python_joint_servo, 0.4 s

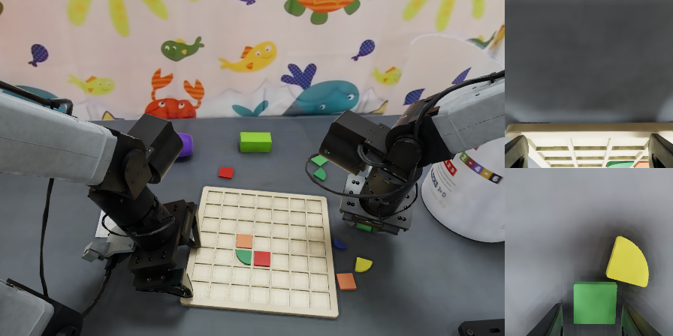R joints 48 95 47 -37 15 71, 216 -136 17, 25 -11 -96, -41 -91 0, 37. L joints -28 76 28 -34 24 -111, 145 157 20, -6 -42 -91, 99 -14 0, 79. Camera -151 123 521, 70 -11 -70, -9 -99 6
right.servo_j([0.836, 1.665, 0.825, -0.645, 0.264, 1.243])
right.gripper.move(0.037)
left.servo_j([-0.487, 1.325, 0.490, -0.585, 0.414, -1.943])
left.gripper.move(0.079)

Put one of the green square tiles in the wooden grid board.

right.servo_j([0.836, 1.678, 0.829, -0.648, 0.259, 1.240])
right.gripper.move(0.036)
left.servo_j([-0.462, 1.318, 0.421, -0.559, 0.402, -1.906])
left.gripper.move(0.080)
